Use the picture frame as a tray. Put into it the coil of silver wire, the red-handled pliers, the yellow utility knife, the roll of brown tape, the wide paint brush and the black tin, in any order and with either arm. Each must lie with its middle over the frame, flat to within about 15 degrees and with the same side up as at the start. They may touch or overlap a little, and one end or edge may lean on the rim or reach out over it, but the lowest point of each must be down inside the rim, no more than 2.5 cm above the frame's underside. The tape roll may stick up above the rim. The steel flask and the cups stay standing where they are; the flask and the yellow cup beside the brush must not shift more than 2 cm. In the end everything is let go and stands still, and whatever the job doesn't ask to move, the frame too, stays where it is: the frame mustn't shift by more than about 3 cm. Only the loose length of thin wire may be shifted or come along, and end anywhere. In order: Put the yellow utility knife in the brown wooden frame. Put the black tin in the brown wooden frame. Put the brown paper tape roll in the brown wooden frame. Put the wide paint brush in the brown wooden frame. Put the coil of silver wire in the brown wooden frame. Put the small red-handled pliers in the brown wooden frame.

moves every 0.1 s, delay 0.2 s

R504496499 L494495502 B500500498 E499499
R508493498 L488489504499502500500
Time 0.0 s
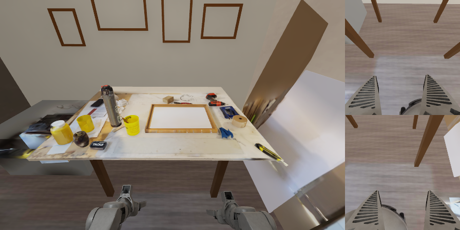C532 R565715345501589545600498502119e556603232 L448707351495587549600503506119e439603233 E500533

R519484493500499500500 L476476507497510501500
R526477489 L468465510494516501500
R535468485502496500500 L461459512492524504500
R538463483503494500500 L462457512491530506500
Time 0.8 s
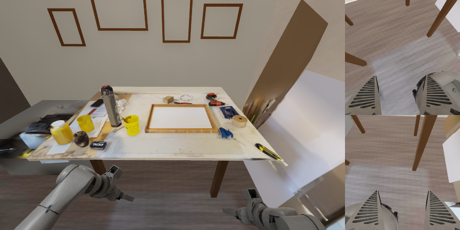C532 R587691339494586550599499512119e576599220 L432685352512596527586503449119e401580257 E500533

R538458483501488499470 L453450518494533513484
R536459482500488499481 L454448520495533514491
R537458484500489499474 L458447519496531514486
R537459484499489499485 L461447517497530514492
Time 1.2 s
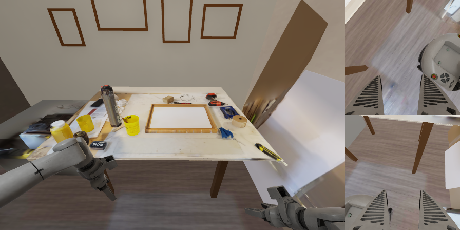C532 R603674333486585550596500527073e595591213 L417671351505600507551504414095e389555275 E500533

R538459486498490499489 L464452512497527514493e495456514
R539461486497491498500 L467456508498524512500e495449513
R539462488497493498500 L463448515501520511500
R540462490497494498500 L462444517502517510500
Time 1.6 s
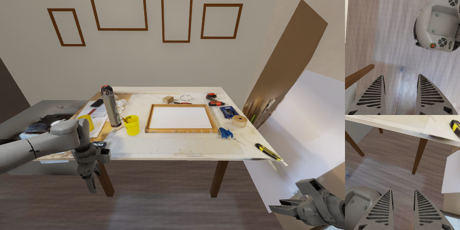C532 R619656328481586547592499539054e610580211 L403656351488599500513501401085e387538281 E500533

R536468493498495499500 L461448513502513508500
R531473494498497499500 L462446516504509505500
R521482496 L472460513504505503500
R513489498e511484500 L482471511503502501500
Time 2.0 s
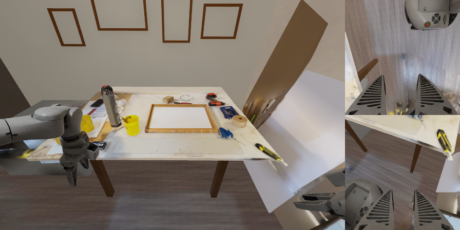C532 R633642325480588544589499545054e619570213 L387640351477597501493500400085e385522281 E500533

R506496499e507488499 L491486505
R504500498 L496492505
hold
hold
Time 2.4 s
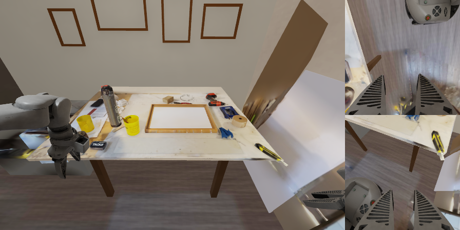C532 R637639325480588543589499545054e622566214 L383633354476597505491503400085e384516278 E500533

hold
hold
hold
B505499501
B510498501
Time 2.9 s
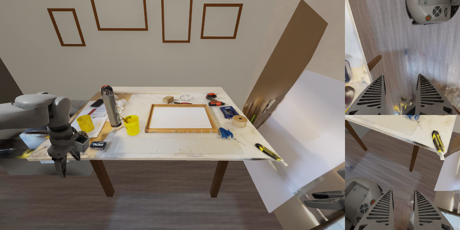C532 R637639325480588543589499545054e623566214 L383633354476597505491503400085e384516279 E500533

B514497502
B518496502
B521495502
B522494502
B522494502
B522494502
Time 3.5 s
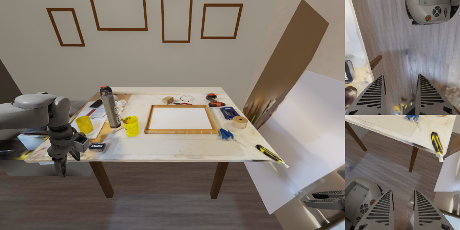C533 R635648321480588543589499545054e620575211 L381642352476597505491502400085e382525276 E500533

B522494502
B522494502
B522494502
B522494502
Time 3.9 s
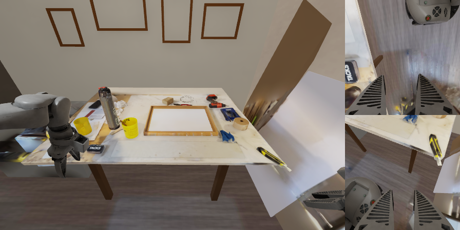C533 R632646323480588543590499545054e617573213 L378640355476597505491502400085e379523279 E500533

B522494503
B522493503
B522493503
B522493502
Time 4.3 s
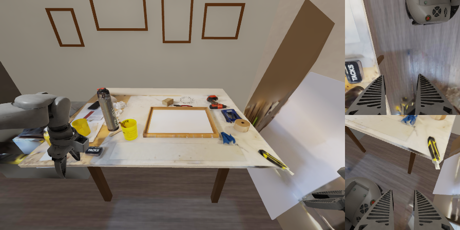C533 R638644327480588543589499545054e624571216 L384638357476597504491502400085e385521281 E500533

B522494502
B522494502
B522494502
B522494503
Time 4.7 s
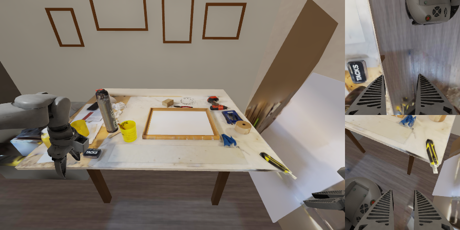C533 R635646321480588543590499544054e620572210 L381639352476597505490502400085e382522276 E500533

B522494503
B522494503
B522494502
B522494502
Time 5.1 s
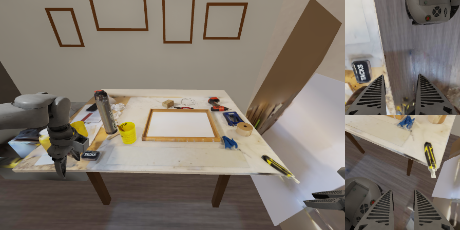C533 R633645320480588543590499544054e618572209 L379639352476597505490502401085e380522276 E500533

B522494502
B522494502
B522494502
B522494503
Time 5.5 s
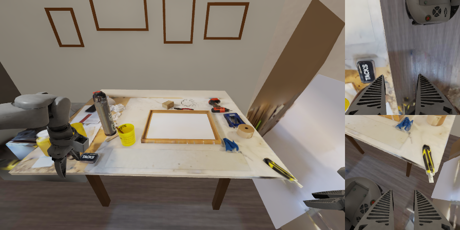C533 R639647324480588543590499544054e624574213 L385641356476597505490502401085e386523280 E500533

B522494503
B522494503
B522494502
B522494502
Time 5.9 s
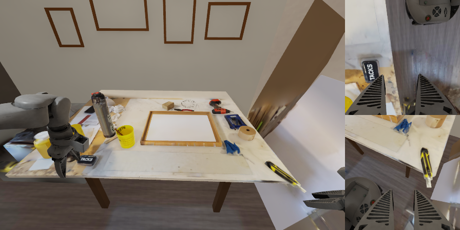C533 R635645322480588543590499544054e619572211 L381639355476597505490502401085e381522279 E500533

B522494502
B522494502
B522493503
B522493503
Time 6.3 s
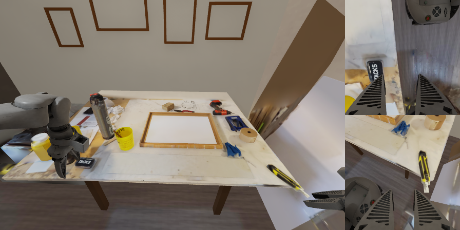C532 R633644323480588543590499544054e618571212 L379638354476597505490502400085e380521278 E500533

B522493502
B522494502
B522494502
B522494502
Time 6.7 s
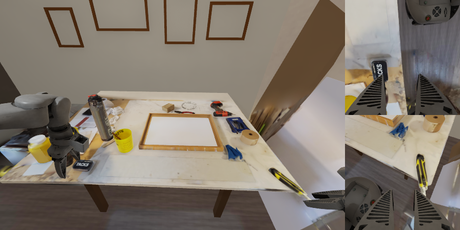C533 R637643320480588543590499544054e621570209 L383637352476597505490502401085e383520276 E500533

B522494503
B522494503
B522494503
B522494502
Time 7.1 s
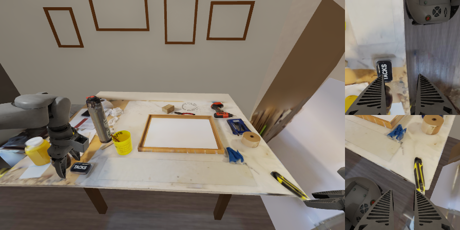C533 R635646322480588543590499544054e620573211 L381640354476597505491502400085e382523278 E500533

B522494502
B522494502
B522494502
B522494503
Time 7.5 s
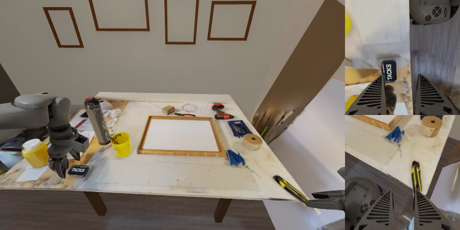C533 R636645323479588543589499545054e622572212 L381639351476597504492502400085e383522275 E500533

B522494503
B522494502
B522493502
B521493502
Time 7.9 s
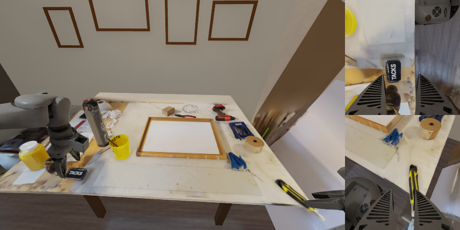C533 R632645322480588543590499544054e617572211 L378639354476597505490502400085e378522278 E500533

B521493502
B522494503
B522494503
B517495502
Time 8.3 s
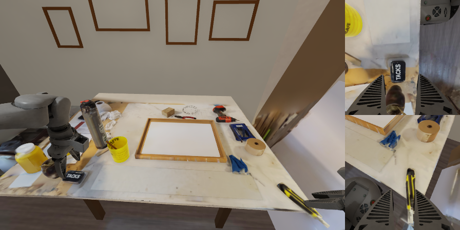C532 R635645322480588543589499545054e621572210 L381639350476597504491502400085e382522275 E500533

B512496501
B508497500
hold
hold
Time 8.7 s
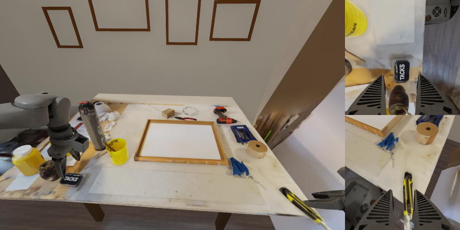C533 R636646320480588543590499545054e621573209 L382640351476597505491502400085e383523275 E500533

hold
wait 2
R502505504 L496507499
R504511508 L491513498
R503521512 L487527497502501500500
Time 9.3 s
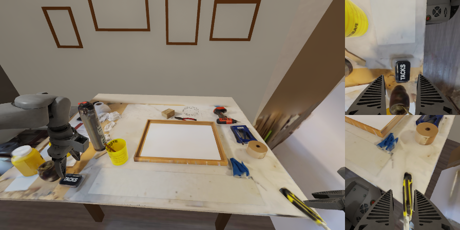C533 R638647320480588543589498545054e623573210 L382640349476597505491503400085e384523273 E500533

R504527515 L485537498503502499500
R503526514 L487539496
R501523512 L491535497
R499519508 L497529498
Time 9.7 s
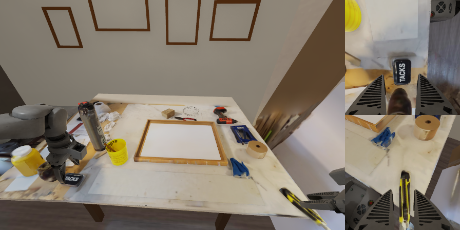C533 R639657324480588542589499545054e623576213 L377652349477597508490506401085e384526273 E500533

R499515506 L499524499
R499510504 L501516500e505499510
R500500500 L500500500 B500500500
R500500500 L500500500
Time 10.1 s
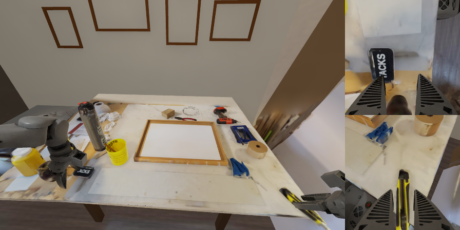C533 R638663327479588543589499545054e622578216 L375659348477597508490505401084e385529276 E500533

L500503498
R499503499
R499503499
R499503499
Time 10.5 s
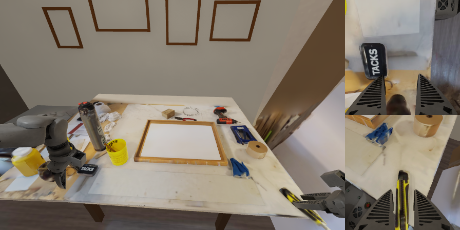C533 R639662327480588543589498545054e622578216 L375659349477597508490505401084e384529275 E500533

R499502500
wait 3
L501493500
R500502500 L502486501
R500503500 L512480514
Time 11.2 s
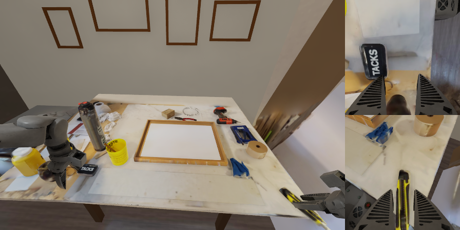C533 R638663327480588543589498545054e622578216 L376659348477597507490505401084e385528276 E500533

R500503500 L521477525502500499500
R500503501 L527490532503501497500
R500503501 L528505531502501496500
R500502501 L521516525501500497500
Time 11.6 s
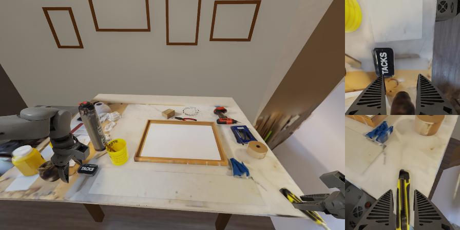C533 R638664327480588543589499545054e622578216 L382652355478597509489507401084e386527278 E500533

R500502502 L516521519
R500502502 L509522511e512504520
R500501502 L505520506e510502515
L502510507
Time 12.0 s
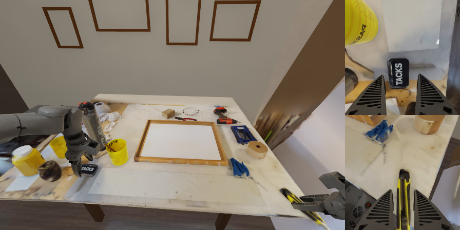C533 R638665327480588543589499545054e621579216 L388660362481598509489507401084e390529286 E500533

L502506505
L502505501
L502503500
L501502500
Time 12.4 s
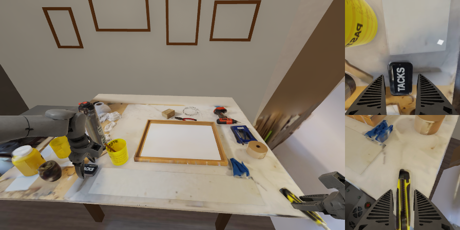C533 R638665327480588543589499545054e621579216 L388662364481598510488508401084e392530289 E500533

hold
hold
hold
hold
hold
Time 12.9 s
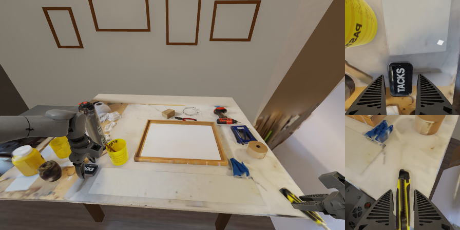C533 R638665327480588543589499545054e621579216 L388663364481598510489508401084e392530289 E500533

R500501500500500500460 L500501500500500500460
R500501500500500500460 L500501500500500500460
R500501500500500501466 L500501500500500500460
R500501500500500501473 L500501500500500500460
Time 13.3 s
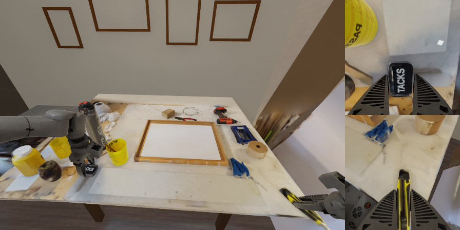C533 R638665327480588543589498545028e621579216 L388663364481598510489508401060e392530289 E500533

R499501500500500500473 L500501500500500500460
R499501499500500500473 L500500500500500500460
R499496498 L501493499
R500491497 L502487499
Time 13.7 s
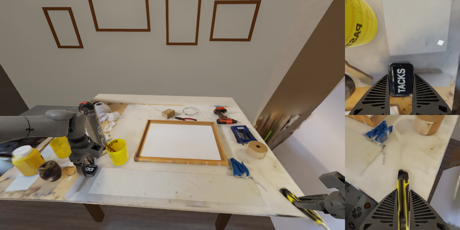C533 R638665327479588544589498546028e622579216 L388663364481598510489508401060e392529289 E500533

R499480501 L507476494
R497474503 L512468488
R495478505 L511475488
R494486506 L508485492
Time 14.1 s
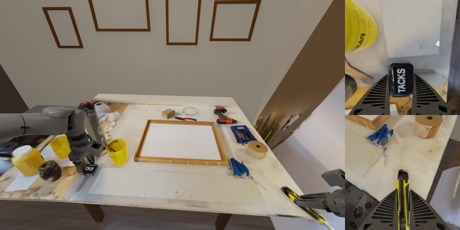C533 R638658327479588544589498545028e622577216 L392655359482598509489507401060e390527286 E500533

R496493504 L503493496e499492498
R499495503 L499496500e501494502
R500496502 L500493508
R500497502 L501496506
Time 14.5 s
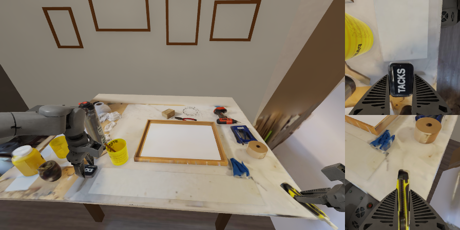C533 R636656328479588543589499545028e623576216 L394652356481598509489507401060e388524283 E500533

R500497502 L501498503
R500497502 L500498503
R500498502 L500499503
L500499502
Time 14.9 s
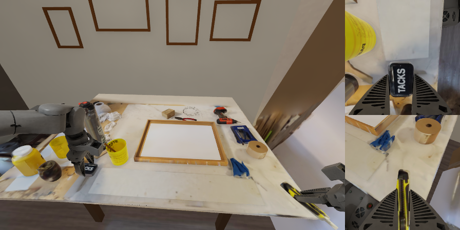C533 R637655328479588543589499545028e623576216 L394652357481598510489508401060e388524283 E500533

hold
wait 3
R496499506 L505501496
R492498512 L510501493
R481496528500499501490 L525501486
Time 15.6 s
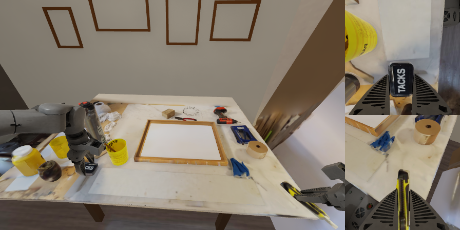C533 R636654330479588544589499545028e624576218 L395651357481598510489508401060e388524283 E500533

R473493541501499502490 L536502480500502500490
R469488554504498502490 L550501480500505498490
R466487559506498503490 L558499483500506497490e507495510
R464486562507498504490 L564498492500509496490e512493519
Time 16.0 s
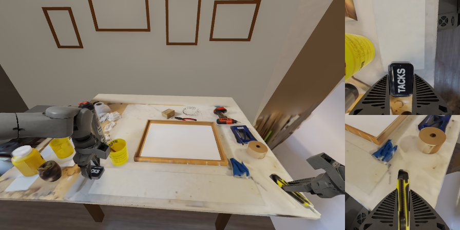C533 R625653343476586544588501547028e624578228 L409651351483598511487509401060e389523284 E500533

R464485562507498505490 L567493505501511495490
R465485563506499504490 L565493515501514495490
R465485564506501504490 L563495519500515495490
R463484565506502503490 L560496525499517496490
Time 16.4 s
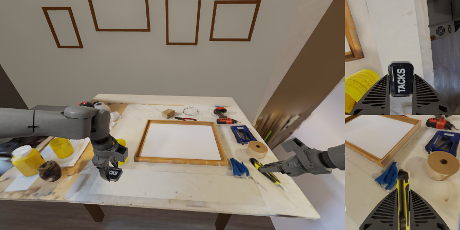C533 R608650365468582548587504550028e622582244 L434649352491599514474511404060e394522291 E500533

R460486563505503503490 L557497530499518497490
R460487563504505502490 L553498534499519499490
R460490563502506501490 L550498536499520500490
R458492560500508499490 L546499538500520501490
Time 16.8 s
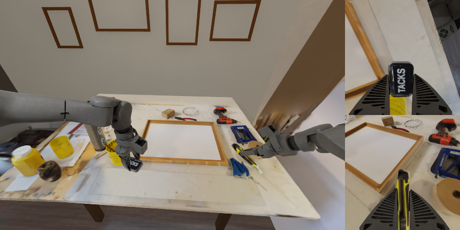C533 R593647388468578554589504546028e613586264 L456647365498599515453512412060e406521303 E500533

R459492559499510498490 L542501538500519503490e553498528
R459496553497510498490 L535503537501518504490e555499524
R460499548496510498490 L534501537502518504490
R463502542495511498490 L529504534503517504490
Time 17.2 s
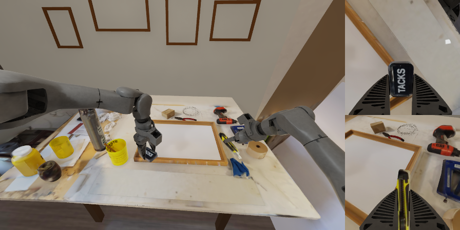C533 R579647409479581555594502534028e595587285 L471647381499599515433511427060e424521313 E500533

R464506537494510498490 L525508530503515505490
R467511530493509498490e450467540 L521512525503513504490
R471513527494508497490e455460536 L519515522503512504490
R481513521497506498490 L511519514501508503490e537515502
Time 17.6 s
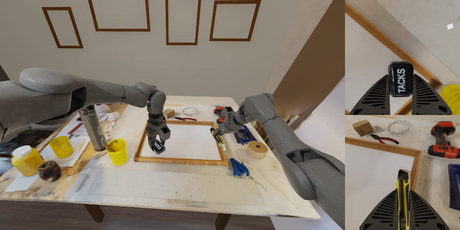C533 R568651422490586550598501518028e574579302 L480648395498598520419510442060e442525318 E500533

R484515514498503499490 L507522506500505502490
R493517507 L505518501
R496514504 L502517498
R499510502 L498512499
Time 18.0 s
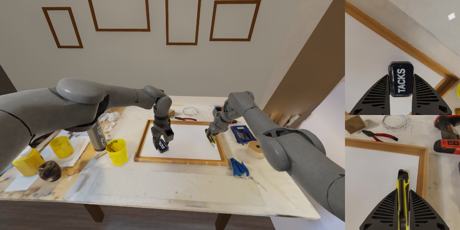C533 R563658428495588547599500512028e564569310 L484655399497598522415509448060e453530319 E500533

R500507501 L498508499
R499503501500500499523 L498505499500501501523
R499502501500500499523 L498504499500501501523
R499501501501500499522 L498503499500501501522
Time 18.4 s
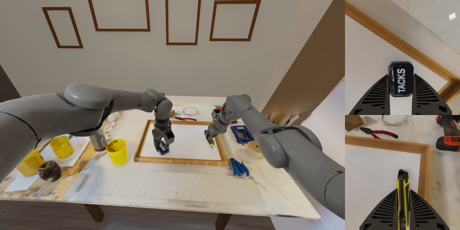C533 R563661428495588547599500512028e562568311 L484657399497598521415509448060e455532319 E500533

R501501501501500499505 L498503499
R501503498 L497503499
R502504498 L497503499
R501503499 L499502499
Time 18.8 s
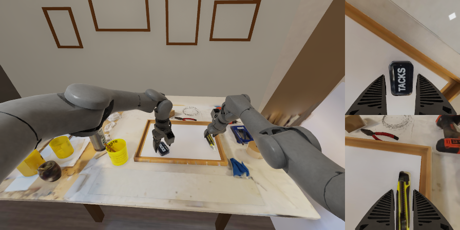C533 R562660428495588548599499512049e562568310 L484658399497598522415508449081e456532319 E500533

hold
hold
hold
hold
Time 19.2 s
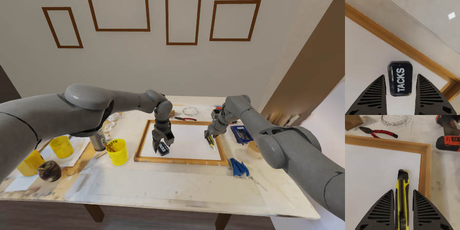C533 R563661428496588547599499511049e562568310 L484658399496598522414508449081e455532319 E500533

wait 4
R500497499 L500492500
R500493498 L500484499
R502486495499499501500 L492463497499496499500
R504479493 L486448494498491497500
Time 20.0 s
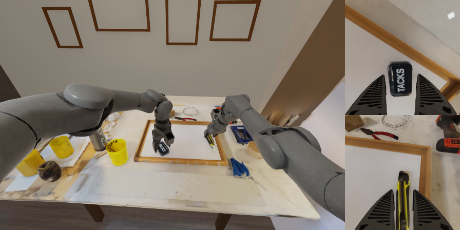C533 R562659428496588548599498512049e563569310 L483656398496598521414507450081e452529319 E500533

R513478490499494502500 L468444493497482493500
R522482487499489503500 L454448491495475490500
R537485485498488502500 L442457491495470489495
R542484486498488501500 L441464490496468489495
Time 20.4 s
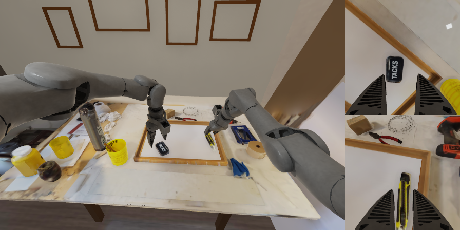C533 R564651425488588546597501522049e571570309 L473637394500599515427511432081e437518316 E500533

R546480488499489501512 L439472489496466490488e449478475
R549479488499491500512 L439475489497465490492e454481472
R553480486498495498533 L440477492499464490489
R553481485498497498528 L440481491499464490493
